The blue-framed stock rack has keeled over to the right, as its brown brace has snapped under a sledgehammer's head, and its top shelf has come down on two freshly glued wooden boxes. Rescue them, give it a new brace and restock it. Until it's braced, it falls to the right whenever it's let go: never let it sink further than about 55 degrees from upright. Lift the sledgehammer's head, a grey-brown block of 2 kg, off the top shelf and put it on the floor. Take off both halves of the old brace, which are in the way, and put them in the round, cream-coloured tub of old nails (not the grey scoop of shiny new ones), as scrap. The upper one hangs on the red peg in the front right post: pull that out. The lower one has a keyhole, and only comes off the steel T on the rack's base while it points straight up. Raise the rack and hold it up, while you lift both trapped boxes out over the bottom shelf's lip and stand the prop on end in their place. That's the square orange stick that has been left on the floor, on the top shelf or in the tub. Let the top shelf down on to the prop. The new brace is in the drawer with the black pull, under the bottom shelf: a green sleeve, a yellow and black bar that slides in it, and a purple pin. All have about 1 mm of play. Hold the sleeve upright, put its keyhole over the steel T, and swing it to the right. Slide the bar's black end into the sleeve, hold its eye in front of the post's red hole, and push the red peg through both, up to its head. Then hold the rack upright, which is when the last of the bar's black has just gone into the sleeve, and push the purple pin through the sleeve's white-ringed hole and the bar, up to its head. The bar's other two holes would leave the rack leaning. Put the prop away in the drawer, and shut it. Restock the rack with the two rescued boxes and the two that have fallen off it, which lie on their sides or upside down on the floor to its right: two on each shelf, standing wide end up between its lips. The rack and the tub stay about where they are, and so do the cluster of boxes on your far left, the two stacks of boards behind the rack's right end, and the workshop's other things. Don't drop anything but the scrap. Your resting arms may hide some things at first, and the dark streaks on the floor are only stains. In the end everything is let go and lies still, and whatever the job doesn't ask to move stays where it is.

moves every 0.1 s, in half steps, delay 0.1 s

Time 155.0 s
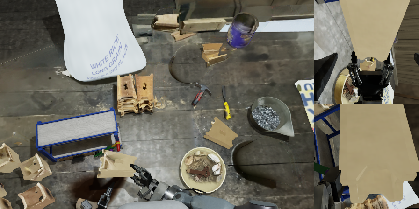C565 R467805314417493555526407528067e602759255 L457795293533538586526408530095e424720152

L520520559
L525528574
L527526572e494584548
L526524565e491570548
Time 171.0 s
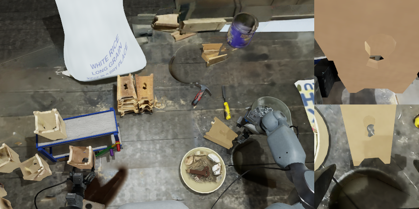C565 R612834365478596515555500584100e626722272 L411840333504534594600501496082e418760190

L484504584
L485504588
L488506586
L506510573
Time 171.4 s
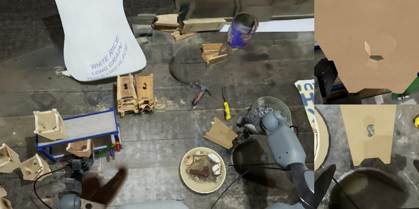C565 R612834365478596515555500584100e626722272 L408840350504534594600501496082e417765202

L519510561
L531516547
L534514542
L527518527
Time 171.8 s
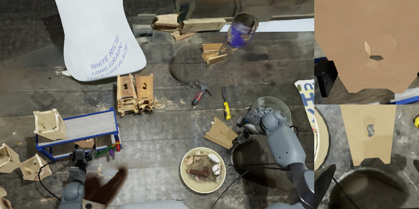C565 R612834365478596515555500584100e626722272 L413842361504534594600501496082e419769212

L519520515
L507524505
L504524502
L503516500497500500515
